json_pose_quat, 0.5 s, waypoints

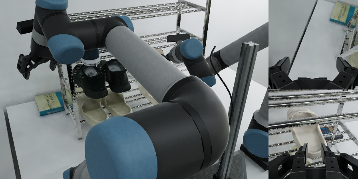R 438 -90 300, 84 -24 -49, -25 -97 3, 25. L 311 493 401, 46 18 -87, 36 -93 0, 85. Camera -544 555 787, 79 -37 -49, -42 -91 0
{"right": {"position": [0.438, -0.090, 0.300], "rotation": [0.078, 0.857, -0.102, 0.498], "gripper": 0.025}, "left": {"position": [0.311, 0.493, 0.401], "rotation": [0.049, -0.950, -0.176, -0.253], "gripper": 0.085}}

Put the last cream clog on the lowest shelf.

{"right": {"position": [0.444, -0.116, 0.286], "rotation": [0.099, 0.853, -0.125, 0.497]}}
